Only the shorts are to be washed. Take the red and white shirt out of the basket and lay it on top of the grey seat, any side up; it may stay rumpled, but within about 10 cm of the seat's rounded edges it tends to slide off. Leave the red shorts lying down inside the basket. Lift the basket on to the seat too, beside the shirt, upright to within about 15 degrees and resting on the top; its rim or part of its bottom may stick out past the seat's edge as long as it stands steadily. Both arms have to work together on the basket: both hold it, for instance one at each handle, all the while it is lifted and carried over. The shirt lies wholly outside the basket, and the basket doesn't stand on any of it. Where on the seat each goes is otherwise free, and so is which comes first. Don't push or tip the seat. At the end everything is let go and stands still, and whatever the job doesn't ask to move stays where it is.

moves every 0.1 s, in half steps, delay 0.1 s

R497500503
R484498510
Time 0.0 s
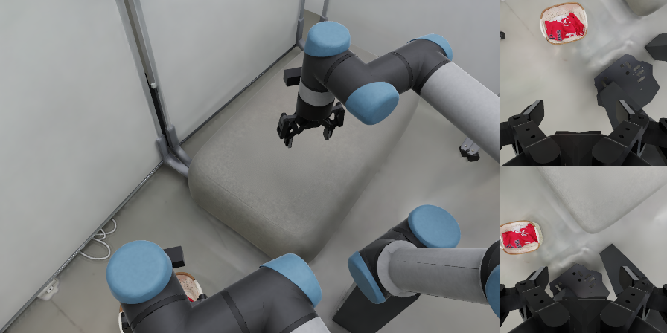C557 R529697392499600498597501526085 L461697290499600499597501522085

R466496523
R442496538500498500500
R415498554
R387504568501496501500
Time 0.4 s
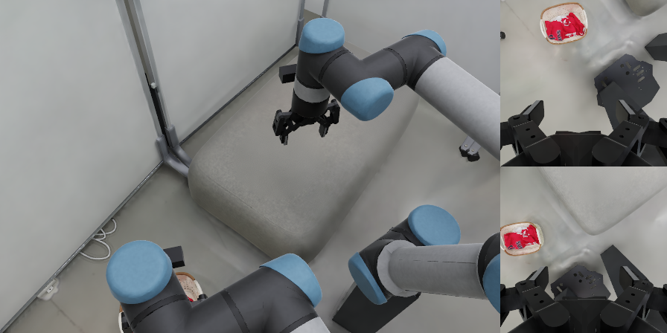C557 R525696395499600498597501526085 L461697290499600499597501522085

R358512578
R326526584501496504500
R295542587501496504500
R266566586501494504500
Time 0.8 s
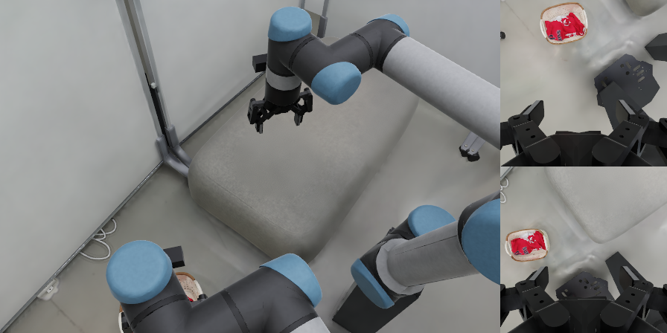C557 R510697404498600499596502527085 L461697290499600499597501522085

R312558562
R292580553
R270606542500494503500
R315592531
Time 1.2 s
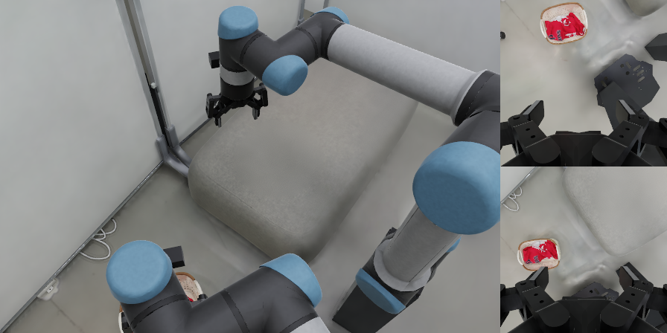C557 R484704413497600500595503530085 L461697290499600499597501522085

R284622519
R260656501499494504500
R305634495
R279670476499496504500
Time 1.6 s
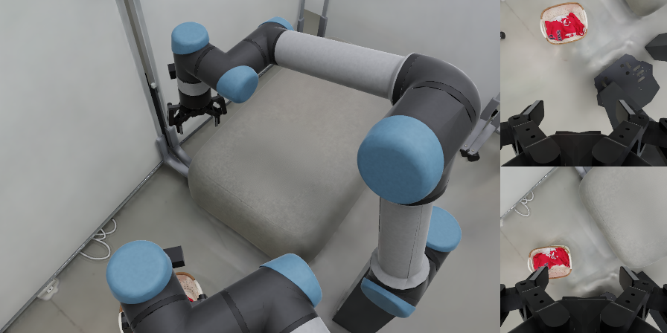C557 R458717416495600500595504532085 L461697290499600499597501522085

R340632474
R312674454499496501500
R360638460
R329686434499496501500
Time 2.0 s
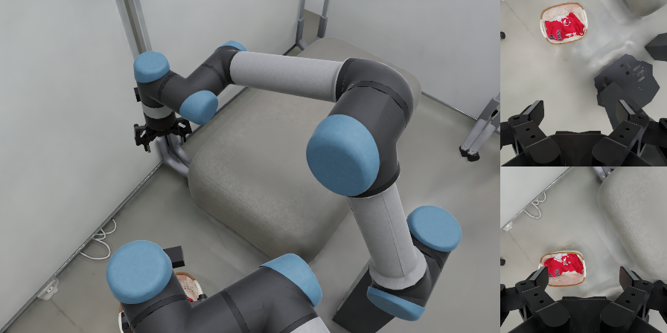C557 R435735414494600499594506533085 L461697290499600499597501522085

R371648445
R344698416499496501500
R384656430
R362708397499496501500
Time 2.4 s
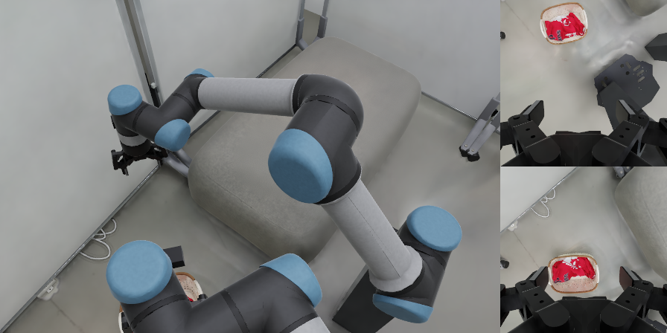C557 R417754407493600499594507535085 L461697290499600499597501522085

R399664417
R383714385497496503500
R416668408
R406716376497496503500
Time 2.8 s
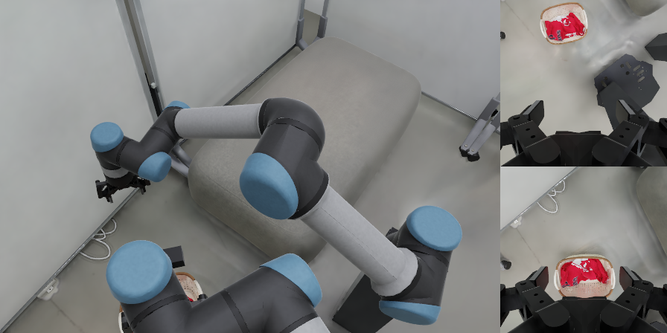C557 R403776396492600499593508536085 L461697290499600499597501522085

R433668403
R429714370499496501500
R451666398
R451708367499496501500
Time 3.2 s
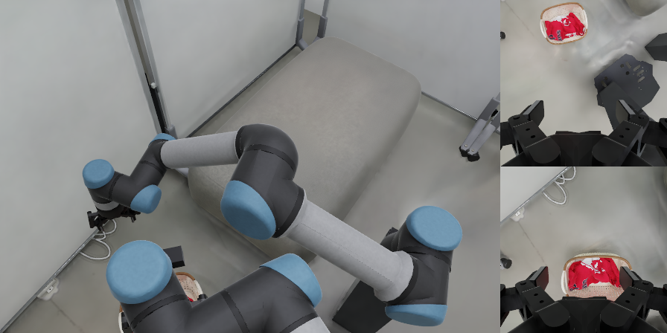C557 R393798383491600498592509537085 L461697290499600499597501522085

R461738343
R474698370
R484718354499496501500
R499722350496496501500
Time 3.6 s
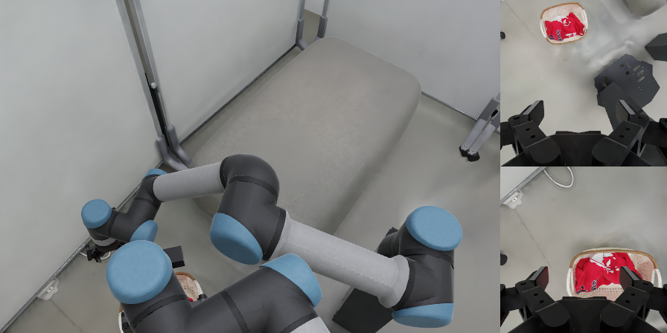C557 R387823367490599497592510539085 L461697290499600499597501522085

R502676381
R512680377
R522672381497496500500
R528666387
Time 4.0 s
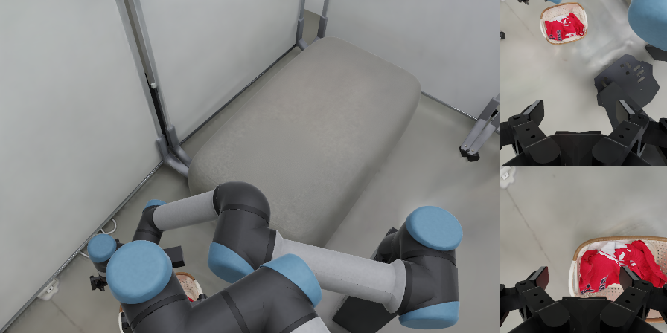C557 R386845352489599496591511540085 L461697290499600499597501522085

R529646399
R526612422
R520576449
R515548470
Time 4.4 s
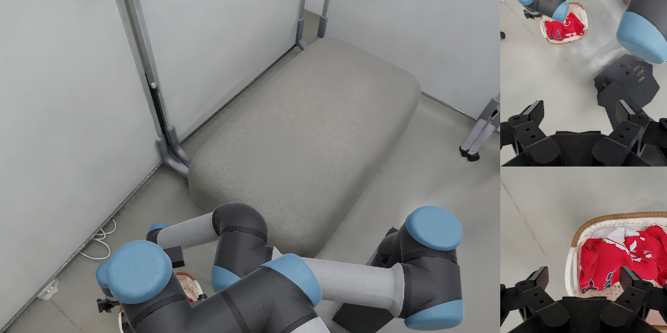C557 R389862340489599495591512541085 L461697290499600499597501522085

R511528483
R508518491
R507512496
R506508497
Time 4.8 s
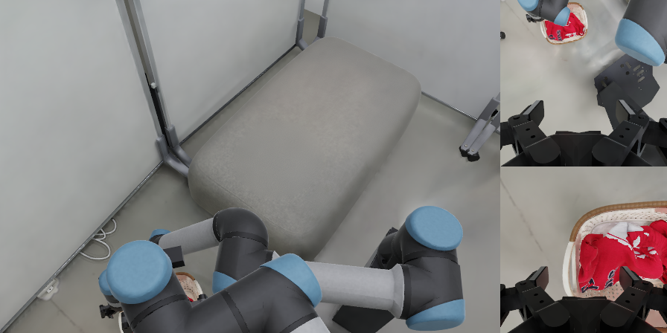C557 R390866337489599495590512541085 L461697290499600499597501522085

R506508497
R504504499
hold
hold
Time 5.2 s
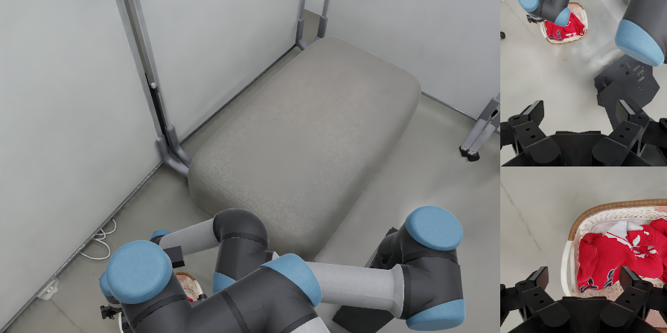C557 R390866337489599495591512541085 L461697290499600499597501522085

hold
R503510500500500500460
R506520500500498500460
R508530500500498500460
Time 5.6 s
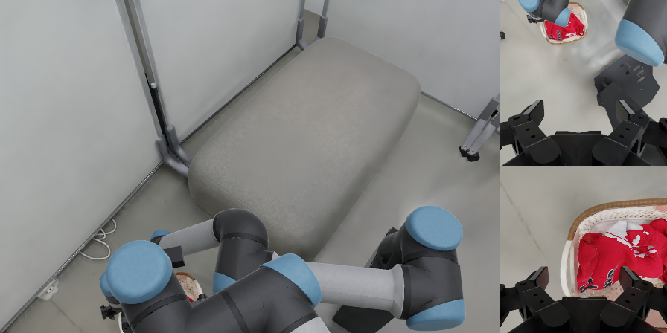C557 R391867337490599495591511541085 L461697290499600499597501522085

R508536500
R508538500499498501470
R508540500500498503485
R506538500
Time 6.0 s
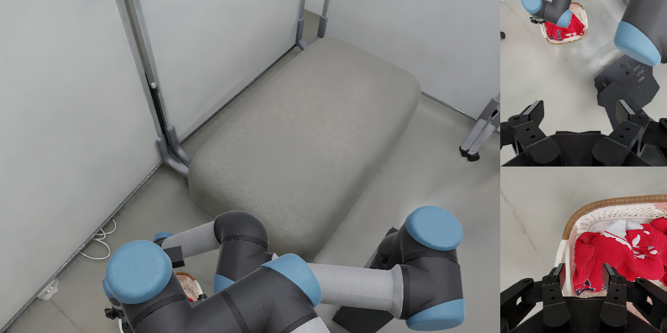C557 R392871336490599495590511542045 L461697290499600499597501522085

R501538501
R500536503
R497534503
R497526503
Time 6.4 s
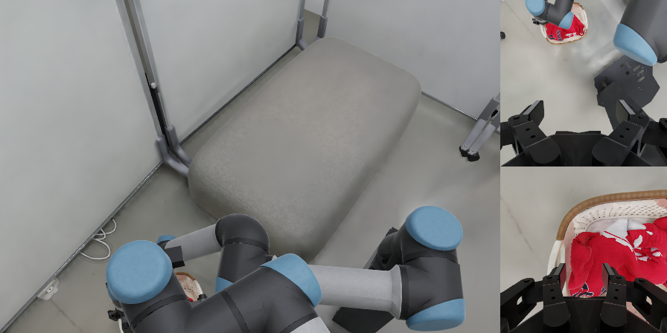C557 R393876336489599495590512542044 L461697290499600499597501522085

R497524503
R497522503
R497520503
R497520503
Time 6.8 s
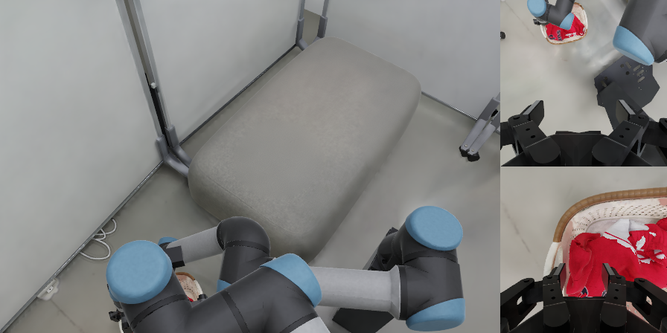C557 R393879336489599495590512542044 L461697290499600499597501522085

R500518503
R500518503
R500516503
R500512503
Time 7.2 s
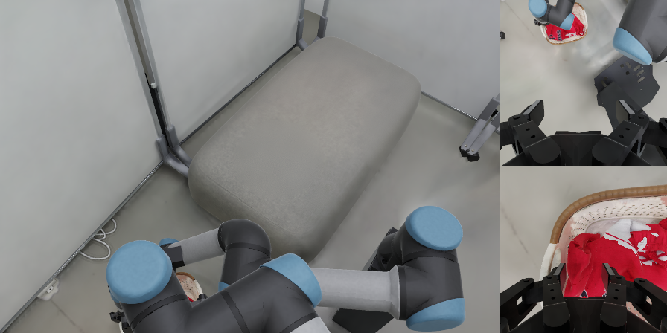C557 R393882336489599495590512542044 L461697290499600499597501522085

R500510503500500500494
R501510504500500500494
R501510504500500500494
R500508506
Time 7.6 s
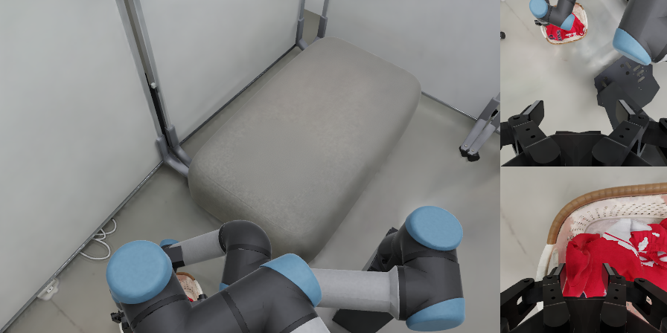C557 R393883336489599495590512542042 L461697290499600499597501522085

R500508506
R500506506
R500506506
R500506506
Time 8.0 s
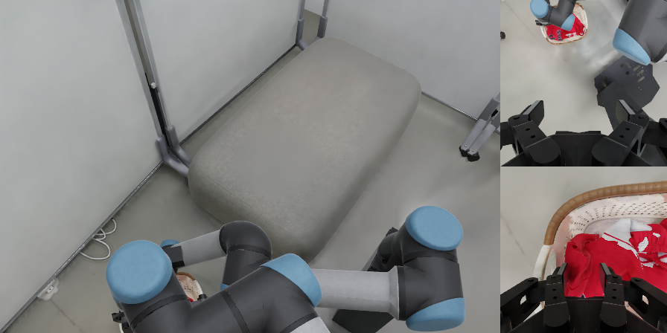C557 R394885336489599495590512542038 L461697290499600499597501522085

R499506504
R499506504
R499506504
R499506504
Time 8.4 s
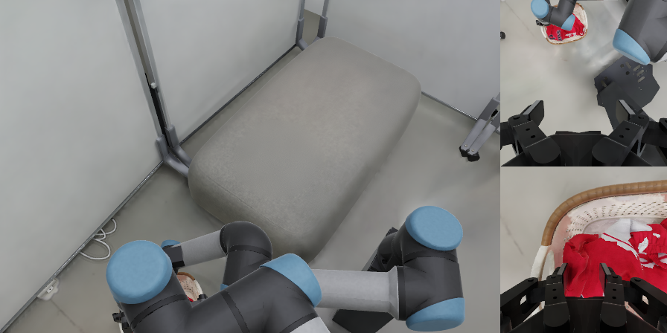C557 R394886337489599495590512542038 L461697290499600499597501522085

R499506504
R499506504
R499506504
R499504504500500500462
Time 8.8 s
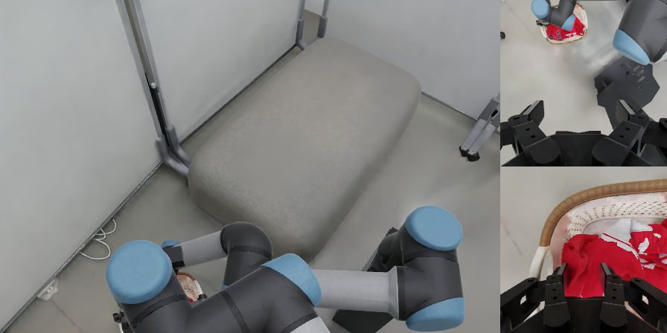C557 R394886337489599495590512542038 L461697290499600499597501522085

R499502504500500500462
R499500504499500499462
hold
R500500503499500499472
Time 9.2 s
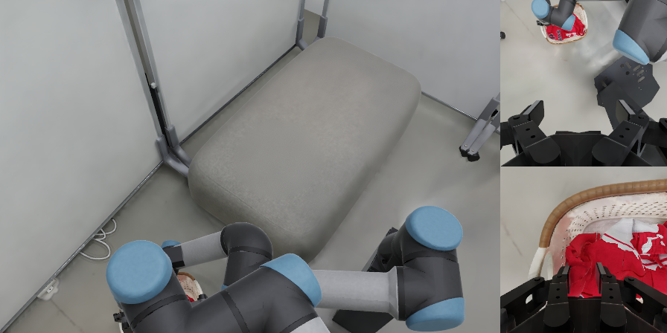C557 R394887337489599495590512542027 L461697290499600499597501522085

R500500503500500500474
R499500501500500500474
R500500500500500500474
hold
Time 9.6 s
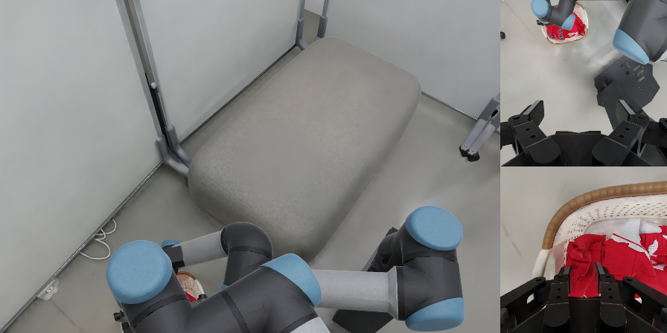C557 R394887337489599494590512542026 L461697290499600499597501522085

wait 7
R503480500
R506462500
R510430501
R511400503
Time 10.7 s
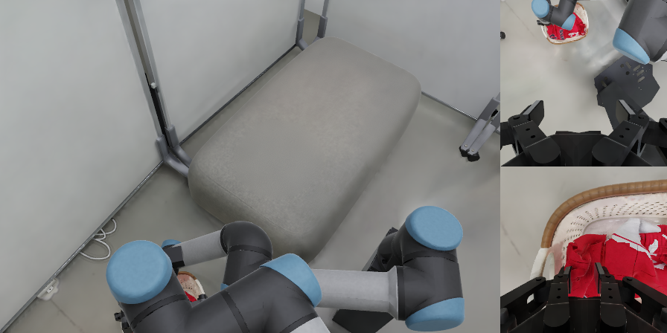C557 R395886337490599494590512542026 L461697290499600499597501522085

R514368506
R517342506
R520320506
R514354506
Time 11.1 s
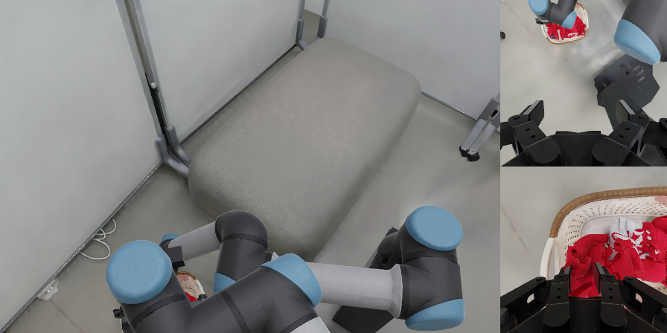C557 R397873337490599494590511542024 L461697290499600499597501522085

R517344506501500501478
R518338507501500501484
R523320508501500501489
R516354507501500501491
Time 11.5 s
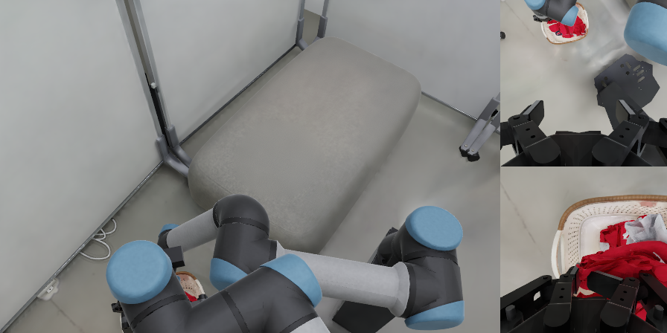C557 R400855338490599495590511542007 L461697290499600499597501522085

R523348514
R528342520
R543330534
R534364531
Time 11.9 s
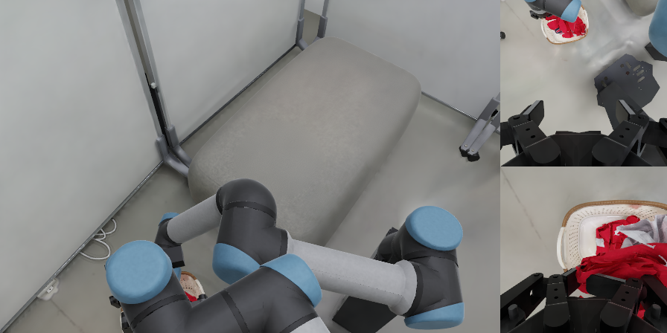C557 R403837339490599495590511542004 L461697290499600499597501522085

R544358541
R554360553500494500496
R568352568501490499496
R555382558501490499496
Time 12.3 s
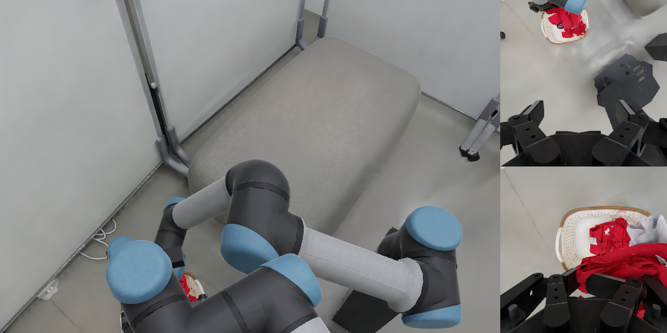C557 R409820343490599495590511543004 L461697290499600499597501522085

R567386569503488497496
R575388580503486497496
R590386597503484497496
R573408580503486497496
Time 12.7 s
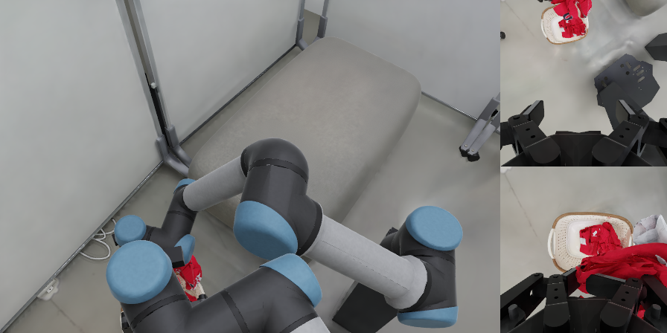C557 R417807352492600495588510547004 L461697290499600499597501522085

R580408590503486497496
R585408596503484497496
R595402608503484497496
R577420587504488499496
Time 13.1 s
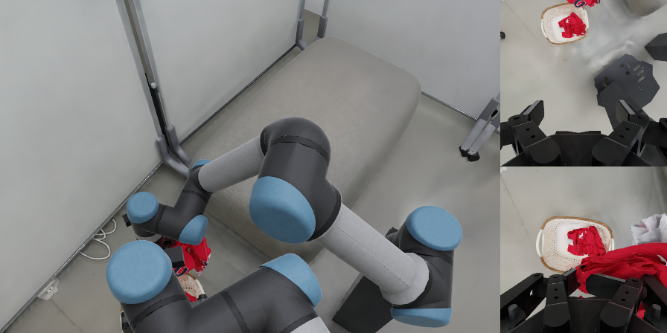C557 R427796362494600496585508553004 L461697290499600499597501522085

R582416593504486499496
R585412599504486499496
R597402610504484496496
R578420589503488497496
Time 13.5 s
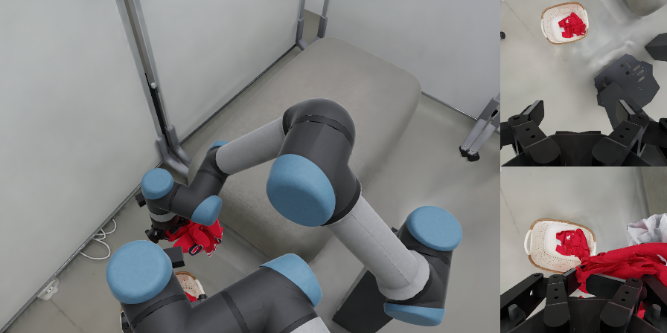C557 R438786374495600497581506558004 L461697290499600499597501522085

R582416593503486497496
R585414596503486497496
R594408604503486497496
R595406606504484496496
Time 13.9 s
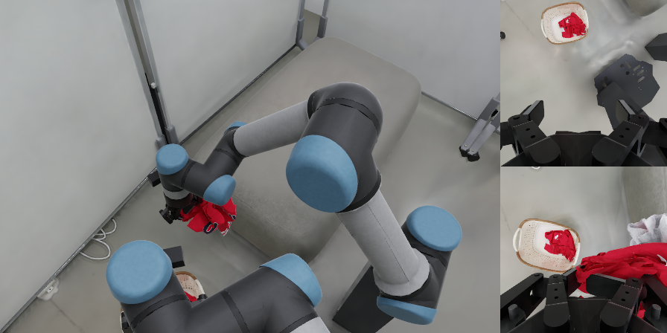C557 R448777385497600497578504562004 L461697290499600499597501522085

R595406606504486496496
R588412599503486497496
R582418590503488497496
R573428580503488497496
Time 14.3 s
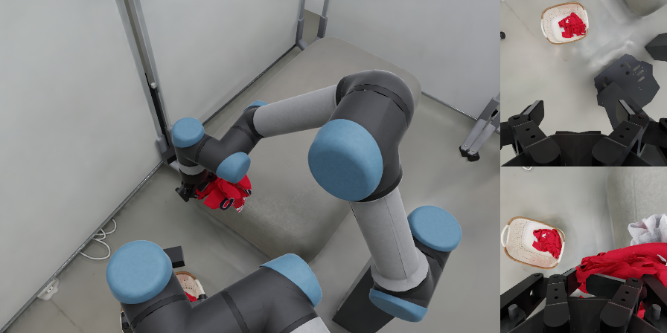C557 R459766398498600498574502567004 L461697290499600499597501522085

R565436570503490497496
R554444559503492497496
R546452551501492499496
R536462541501494499496
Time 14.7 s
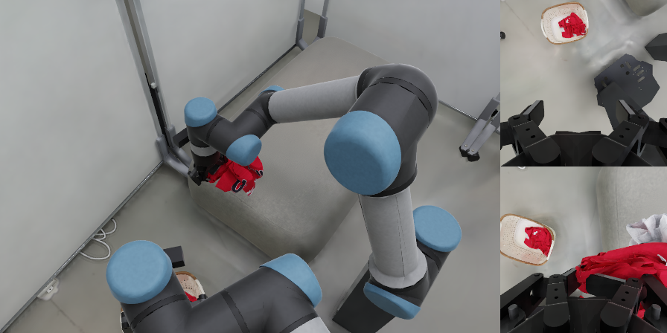C557 R467759406500600499571501570004 L461697290499600499597501522085

R530468532
R520476523
R513484515
R506488508
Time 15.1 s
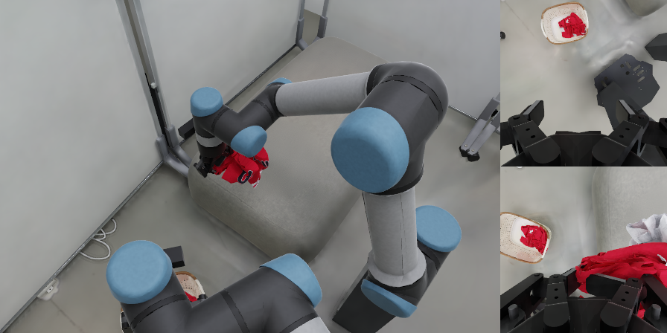C557 R471756410500600499570500572004 L461697290499600499597501522085

R503492506
R503492503
R501492501
R501494501
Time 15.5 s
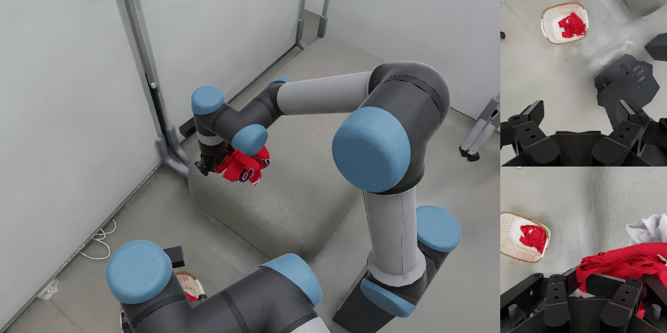C557 R471755411500600499569500572004 L461697290499600499597501522085

R501496501
hold
hold
hold
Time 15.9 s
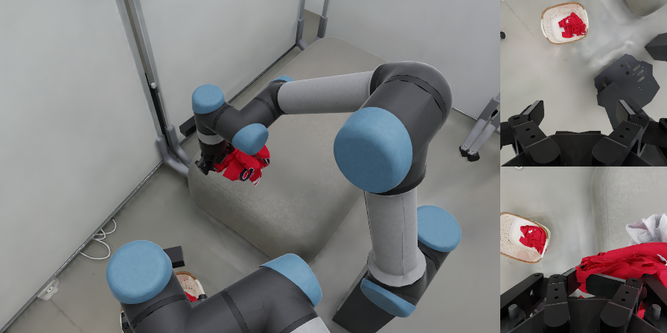C557 R471754411500600500569500572004 L461697290499600499597501522085

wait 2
R500502520
R507508581501500501496
R522518671504500501496
R551534776
R549532746
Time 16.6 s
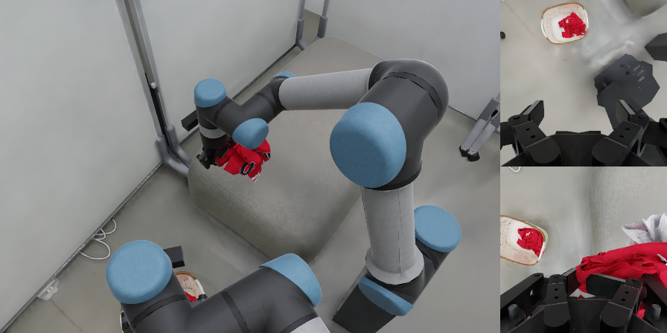C557 R473755420500600500569500572004 L461697290499600499597501522085

R594546818506500500496
R580538743
R639552815507500499496
R616542744
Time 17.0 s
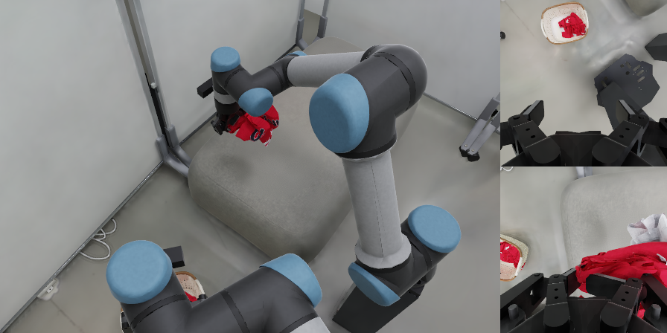C557 R481759454500600502569498572004 L461697290499600499597501522085

R591534681
R654550740506500497496
R625542686
R715564763504500496496
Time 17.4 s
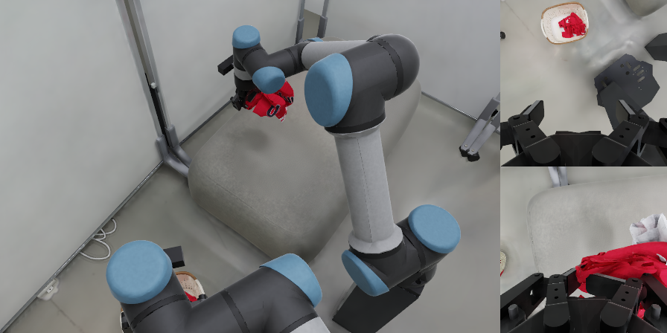C557 R493763478500600504569497572004 L461697290499600499597501522085

R679554708
R641542656
R706558690501500496496
R663546642
